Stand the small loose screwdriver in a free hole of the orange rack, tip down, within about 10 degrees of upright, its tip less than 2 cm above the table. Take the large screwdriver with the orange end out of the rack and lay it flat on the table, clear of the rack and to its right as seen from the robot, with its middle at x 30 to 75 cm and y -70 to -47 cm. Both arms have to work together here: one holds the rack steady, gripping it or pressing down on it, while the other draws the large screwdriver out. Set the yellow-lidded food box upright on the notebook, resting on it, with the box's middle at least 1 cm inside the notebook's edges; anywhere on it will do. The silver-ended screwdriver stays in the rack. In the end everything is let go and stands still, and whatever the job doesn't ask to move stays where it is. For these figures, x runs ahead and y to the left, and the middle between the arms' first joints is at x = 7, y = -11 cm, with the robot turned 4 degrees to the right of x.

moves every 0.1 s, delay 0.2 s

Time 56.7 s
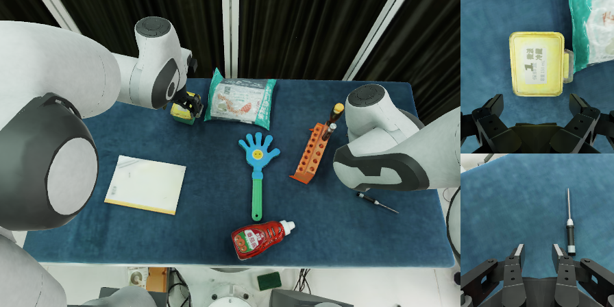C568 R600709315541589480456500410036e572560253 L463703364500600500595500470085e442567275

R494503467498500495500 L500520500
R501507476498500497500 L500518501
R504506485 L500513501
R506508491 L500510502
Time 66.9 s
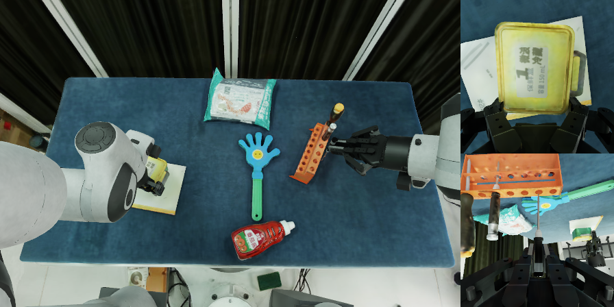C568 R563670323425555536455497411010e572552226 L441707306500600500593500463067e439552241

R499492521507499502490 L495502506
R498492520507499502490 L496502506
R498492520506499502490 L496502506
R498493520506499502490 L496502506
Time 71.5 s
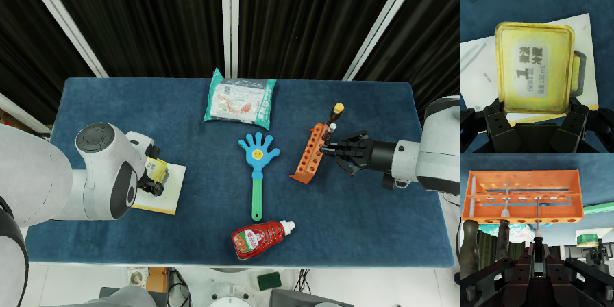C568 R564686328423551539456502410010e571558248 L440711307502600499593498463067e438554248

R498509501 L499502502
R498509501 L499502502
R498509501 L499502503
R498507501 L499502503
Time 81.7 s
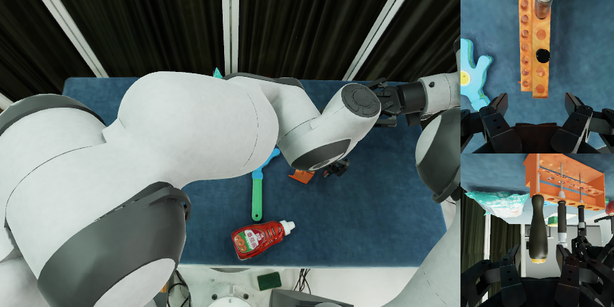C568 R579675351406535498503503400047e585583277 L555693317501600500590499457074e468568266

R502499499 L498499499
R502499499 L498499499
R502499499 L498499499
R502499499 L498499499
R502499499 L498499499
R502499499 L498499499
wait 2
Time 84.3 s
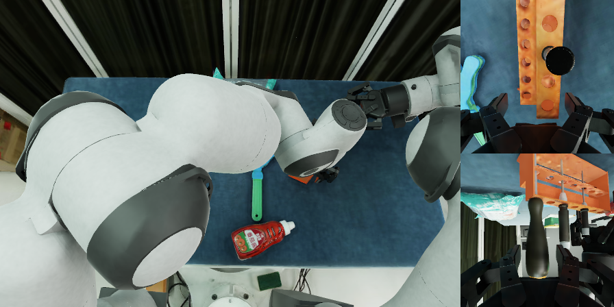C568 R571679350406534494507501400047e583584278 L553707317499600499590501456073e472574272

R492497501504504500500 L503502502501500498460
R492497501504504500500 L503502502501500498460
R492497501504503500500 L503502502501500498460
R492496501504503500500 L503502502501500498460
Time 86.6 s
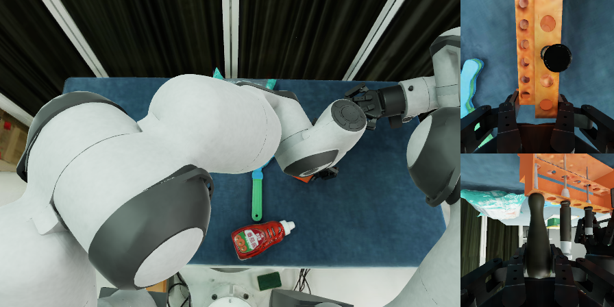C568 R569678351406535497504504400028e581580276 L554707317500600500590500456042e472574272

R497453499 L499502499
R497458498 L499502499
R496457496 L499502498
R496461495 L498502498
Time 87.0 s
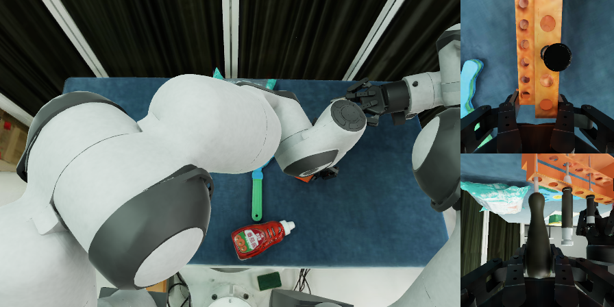C568 R569670351406535499503505400028e580577273 L555707318501600500590499456042e472574272

R496465494 L498502498
R496469493498498500490 L498502498
R497473493498498499490 L498502498
R498478493497498499490 L498502498
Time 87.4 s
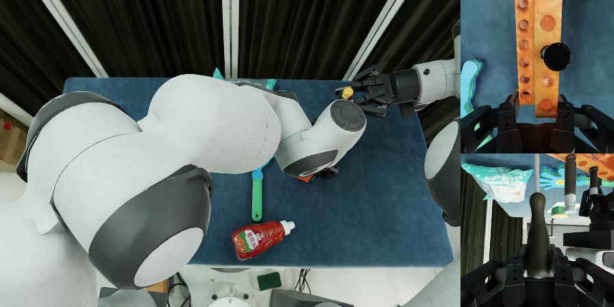C568 R568660352406534501502506400028e579572268 L555707318501600500590499456042e472574272

R498482493497497499490 L498502498
R499485492497497499490 L498502498
R499489492496497499490 L498502498
R500490492496497499490 L498502498
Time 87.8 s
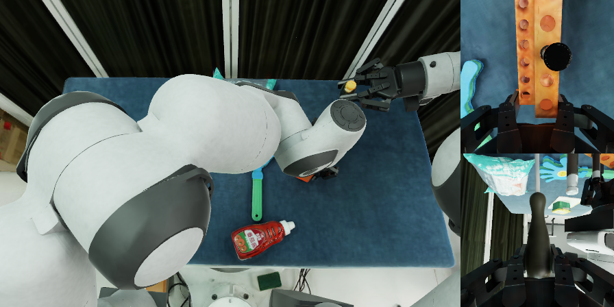C568 R567654352406534501501507400028e579570266 L555707318501600500590499456042e472574272

R500490492496497499490 L498502498
R500488492497497499490 L498502498
R500489492497497499490 L498502498
R500491492497497498490 L498502498
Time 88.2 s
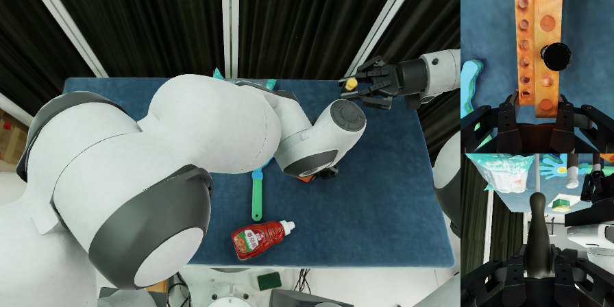C568 R567652352406534501501507400028e579569265 L555707318501600500590499456042e472574272

R500493492496497498490 L498502498
R501495492496497498490 L498502498
R501497492496497498490 L498502498
R501497492496497498490 L498502498
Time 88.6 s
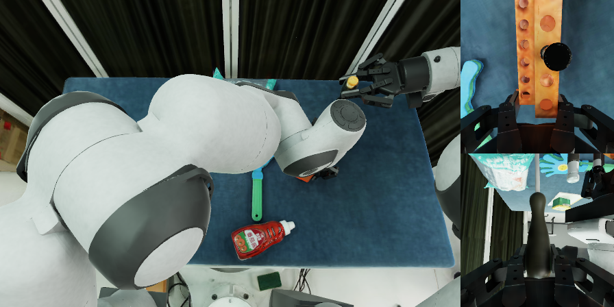C568 R567650352406534501501507400028e579568264 L555707318501600500590499456042e472574272

R501497492497497498490 L498502498
R501497492497497498490 L498502498
R501497492497497498490 L498502498
R501497492497497498490 L498502498
R501497492497497498490 L498502498
R501498493497497499490 L498502498
R501498495498498499490 L498502498
R501499498 L498502498
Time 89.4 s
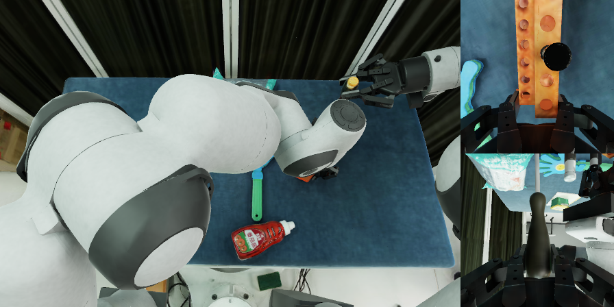C568 R567650351406534499503505400028e578568264 L555707318501600500590499456042e472574272

R501501499 L498502498
R501501499 L498502498
R501501499 L498502498
R502501499 L498502498
R502501499 L498502498
L498502498
L498502498
L498502498
L498502498
L498502498
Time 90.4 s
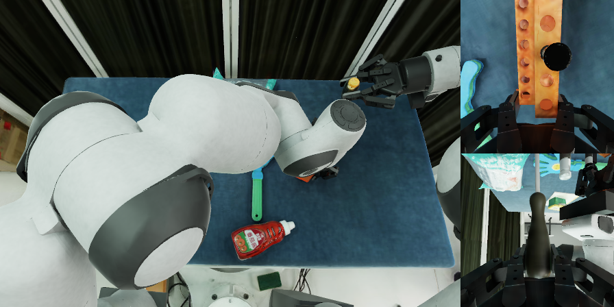C568 R567650350406535498504504400028e578568263 L555707318501600500590499456042e472574272

L498502498
L498502498
R505503501500500495490 L498502498499501500530
R510505500500500489490 L498502498499501500530
R517508501500501482490 L498502498499501500530
R521509501501502477490 L499501499499501500523
R522510501501502475490 L500481498501500499510
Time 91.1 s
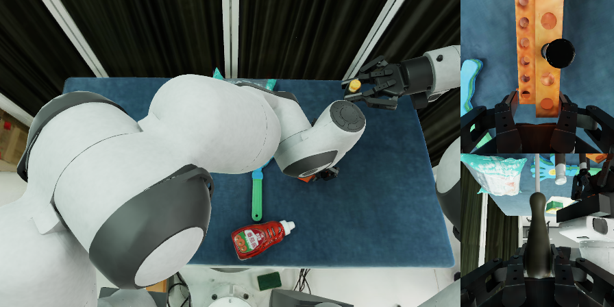C568 R569651349408540497505503400028e578567263 L554708317500600499590499456056e472574272

R522511500502502474490 L498463495
R514509499502502482490 L498461495
R510511497501503485490 L489452491
R510513496501503486490 L479447488
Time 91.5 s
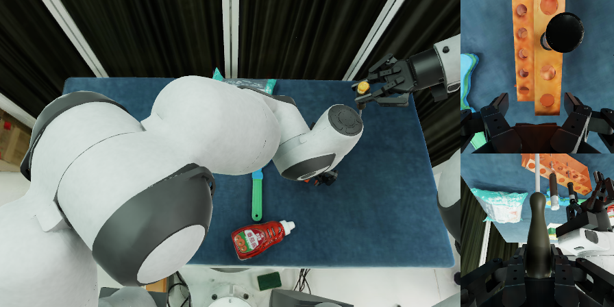C568 R577654350423564497505502400028e575564259 L554708315501600499589499455072e471573271

R512516495501502484490 L471442486
R508512496501502488490 L473451489
R507512496501502488490 L466454493
R509513496501502487490 L460459495
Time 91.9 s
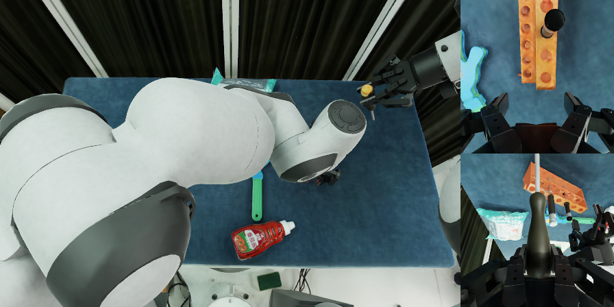C568 R581658349433574498505502400028e573562256 L550698313502600500590498456072e467567265

R511516496501502484490 L454461495
R508513496501502488490 L461467496
R507514495501502488490 L459466496
R508516495501502487490 L458465495
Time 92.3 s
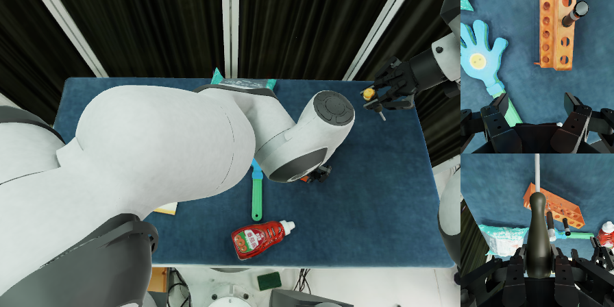C568 R584662349444583498504501400028e571560254 L540691313502600500590498456072e461561257

R511519495501502484490 L455463495
R507515495501501488490 L462467495
R506518495501501487490 L460466496
R508521495501501486490 L458466495
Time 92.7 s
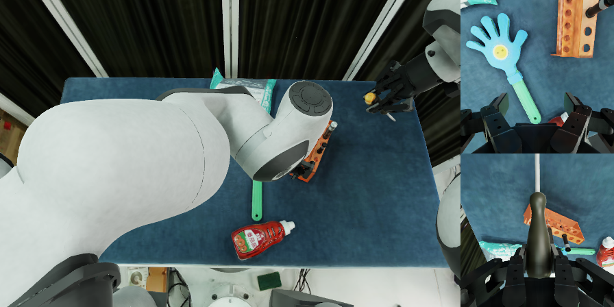C568 R588666349456590499504500400028e570560252 L530685313502600500590498456072e456556249

R511525495502502484490 L455465495
R506520494501501488490 L462469496
R507528493501501487490 L464470496
R509535494501501484490 L467471495
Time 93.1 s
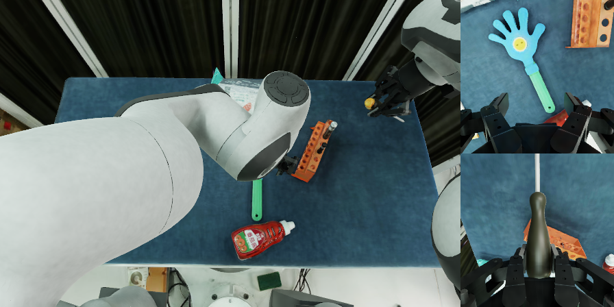C568 R591673349470595499503500400028e568559252 L519679314501600500590499456072e452553240

R510535495501502484490 L472474494
R509541495501502483490 L476476494
R511546496501501482490 L480478494
R512545497501501483490 L484481493
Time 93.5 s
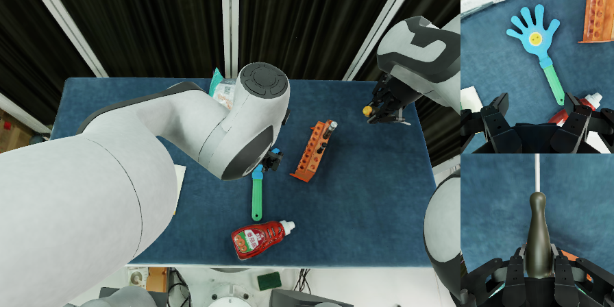C568 R594681348484599500502501400028e566559253 L511675314500600500590500456072e449552234

R513550497500501482490 L489483493
R515553498500501481490 L493485493
R514549499500501482490 L496487494
R513552499500501483490 L497487494
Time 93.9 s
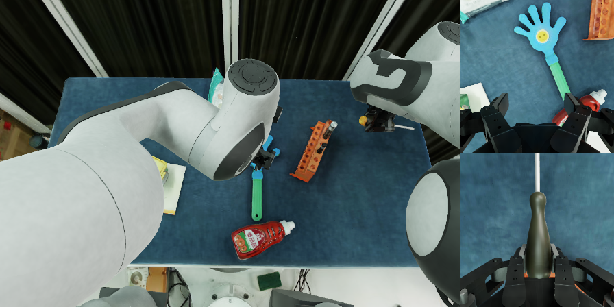C568 R597692347502600501502501400028e563562257 L508673314500600501590500456072e448551231

R513553500500501484490 L497487494
R511544500500501487490 L497487494
R509540500500501491490 L497487494
R508536500500501494490 L497487494
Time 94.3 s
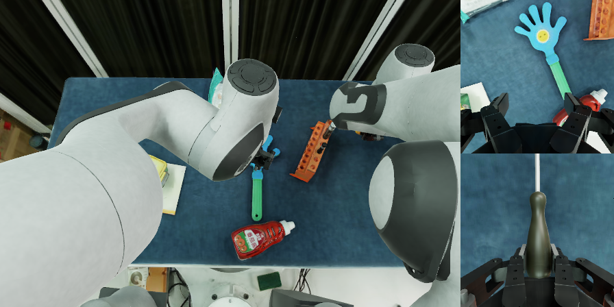C568 R600705347518598501501501400028e559566264 L508673314500600501590500456072e448551230

R507531501500500496490 L497488495
R506528501 L497491497
R504521502 L498495498
R503516504
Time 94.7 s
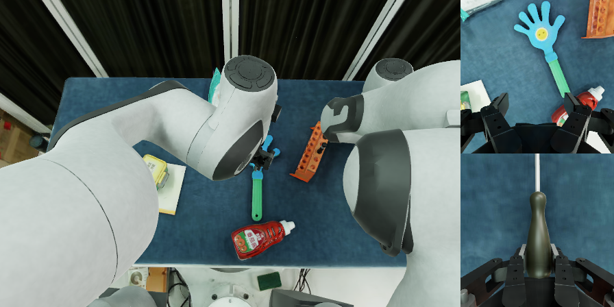C568 R601712346522598500502500400028e557571269 L507670313501600500590499456072e447551228

R502512504 L500503499
R502511505 L501504500
R502510504501501500527 L502504501
R502511503501501500527 L502503501
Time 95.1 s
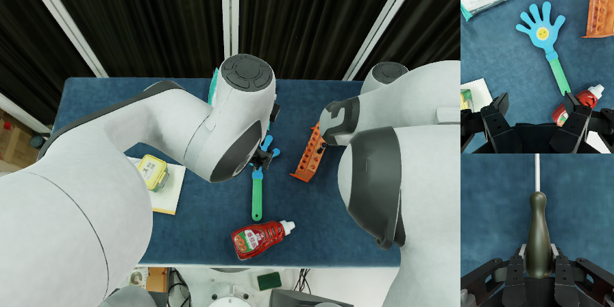C568 R601714346523597500502500400028e556572270 L506669313501600500590499456072e447551225

R502511503501501500527 L503503501
R502511502501501500518 L503503501
R502511502500501500506 L503503501
R502511502 L503503501
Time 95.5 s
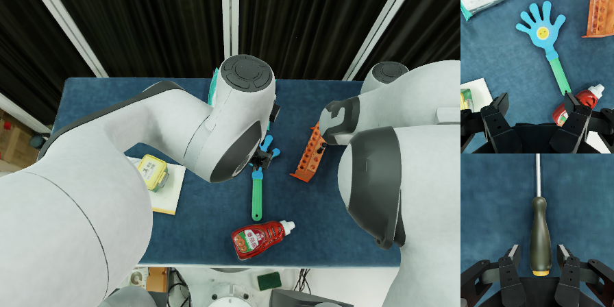C568 R601714346523597501502500400055e556572270 L506669313501600500590499456072e447551225

R502511502 L503503501
R502512501 L503503501
R502512501 L503503501
R502511501 L502503501
R502510502 L502503502
R502509502 L502503502
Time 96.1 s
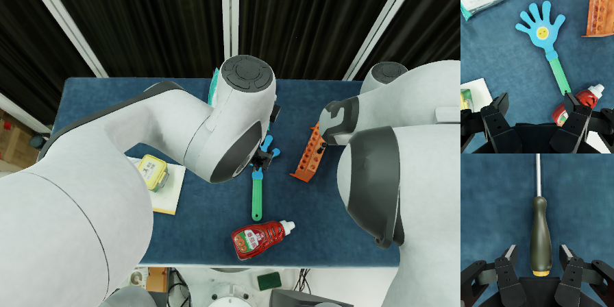C568 R601714346523597500502500400055e556572271 L507669312501600500590499456072e447551225

R502495502 L502503502
R502482502 L502503502
R501468501501501502500 L502503502
R499455498 L502503502
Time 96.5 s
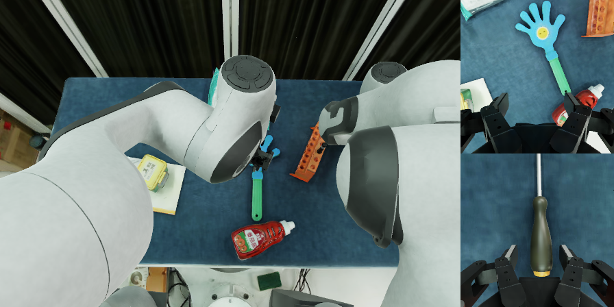C568 R601714347523597501502500400055e556571270 L507669312501600500590499456072e447551226

R496450495500501503500 L502502502
R493449493499501504500 L502501502
R491454492499501505500 L503500503
R491462491499501505500 L503499503
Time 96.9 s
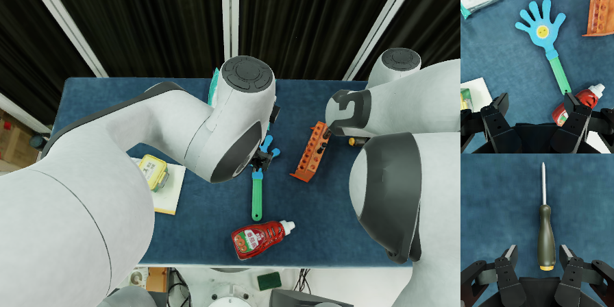C568 R602701349522598502501501400055e558567264 L506670312500600499590499456072e447551226

R493471491499500504500 L503499503
R494478492499500503500 L503498503
R495483492 L503498503
R496486492499499502500 L503499503
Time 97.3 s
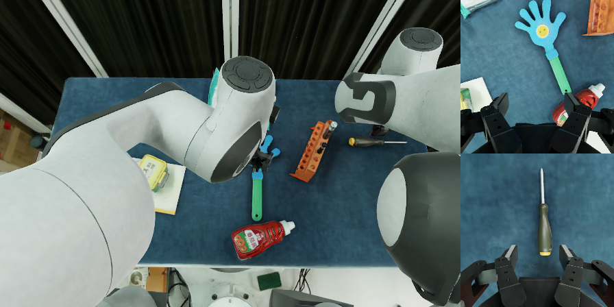C568 R600691349517598502500502400055e560562257 L506670312500600499590499456072e447551226

R496487493 L502499503
R496488493 L502499502
R496488493499499502500 L502499502
R496488493 L502499502
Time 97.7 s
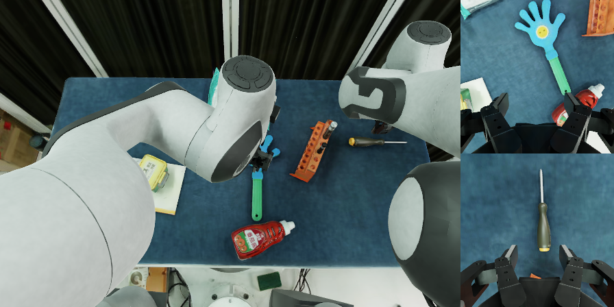C568 R600688349516599502500502400055e561560254 L507670312501600499590499456072e447551226

R496488493 L502499502
R497490494 L502499502
R497493494 L502499502
R498496494 L501500502
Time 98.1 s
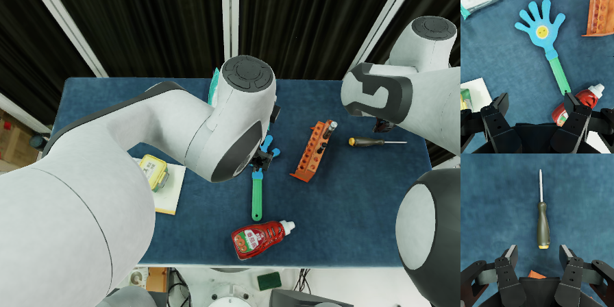C568 R599685348515599502500502400055e562559253 L507670312501600500590499456072e447551226

R498497494
R498498494
R498498494
R498498494
R498498494
R498498495
R498498496
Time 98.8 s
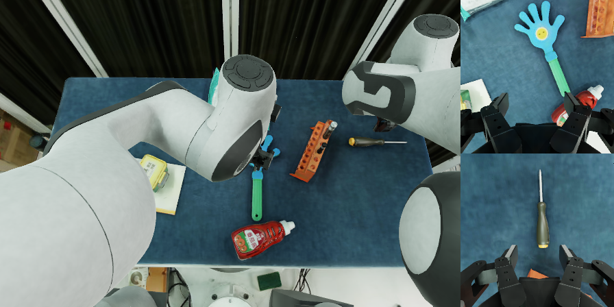C568 R599684348515599501500501400055e562559252 L507670313501600500590499456072e447551227

R498499497
R499500497
R499501497
R500501498
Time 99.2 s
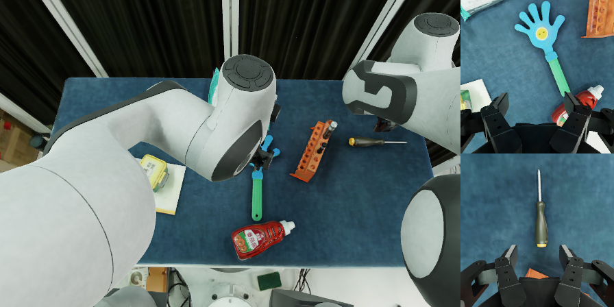C568 R599684347515599501501501400055e562559251 L507670313501600500590499456072e447551227

hold
hold
hold
hold
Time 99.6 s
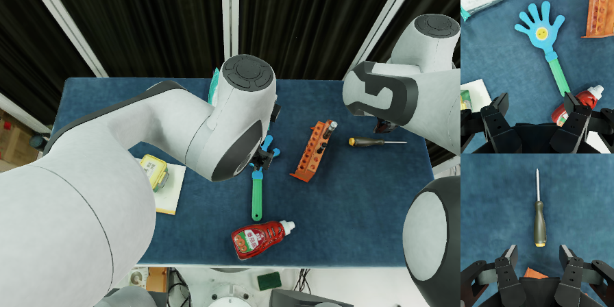C568 R599684347515599501500501400055e562558251 L507670313501600500590499456072e447551227

hold
hold
hold
hold
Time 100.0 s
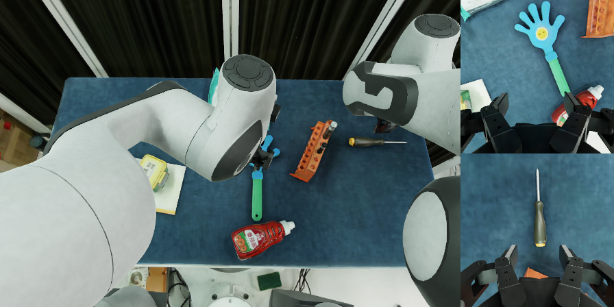C568 R599684347515599501500501400055e562558251 L507670313501600500590499456072e447551227

hold
hold
hold
hold
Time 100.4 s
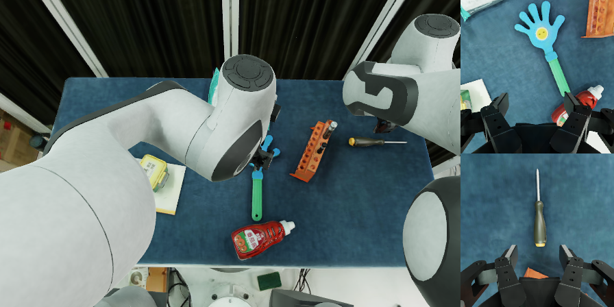C568 R599684347515599501501501400055e562558251 L507670313501600500590499456072e447551227

hold
hold
hold
hold
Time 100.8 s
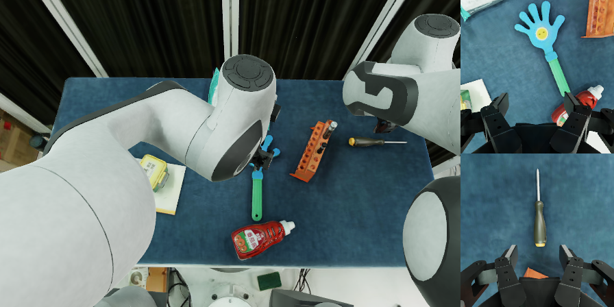C568 R599684347515599501501501400055e562558251 L507670313501600500590499456072e447551227

done
